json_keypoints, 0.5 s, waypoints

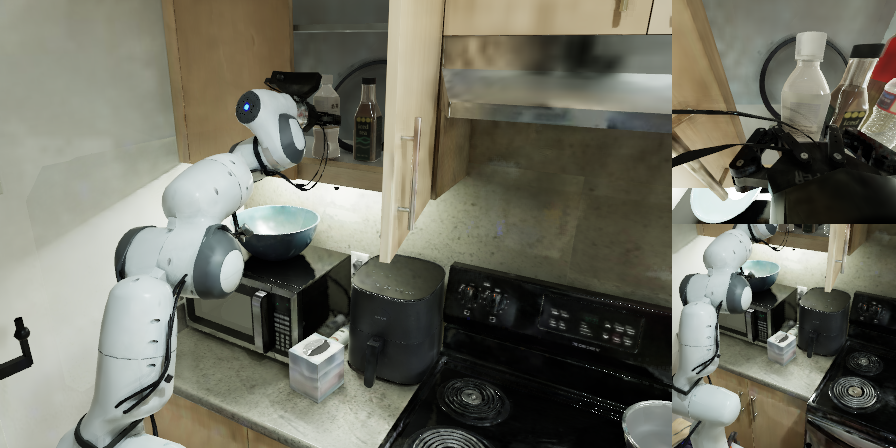R 822 98 758, 98 -2 -20, -2 -100 0, 63. Camera -381 -558 965, 83 44 -35, 46 -89 0
{"arm": {"points": [704.5, 101.0, 781.5, 823.1, 139.9, 757.7, 821.1, 56.5, 757.7]}}

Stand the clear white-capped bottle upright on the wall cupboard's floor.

{"arm": {"points": [752.5, 96.9, 770.5, 871.2, 116.1, 750.0, 870.2, 72.2, 749.8]}}
